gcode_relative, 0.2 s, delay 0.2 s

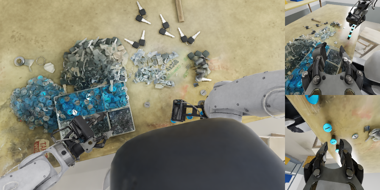R 233 -197 49, -1 0 -100, 96 -30 -1, 35. L 257 119 136, 47 -85 -25, -88 -48 0, 38. Camera 187 30 920, 17 -3 -99, -18 -98 0

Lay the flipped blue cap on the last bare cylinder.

T1 G91 G1 X13.0 Y-26.3 Z31.7 A0.0 B-0.2 C-0.1 S35.7
T2 G91 G1 X0.0 Y0.0 Z0.0 A0.0 B0.0 C0.0 S38.1
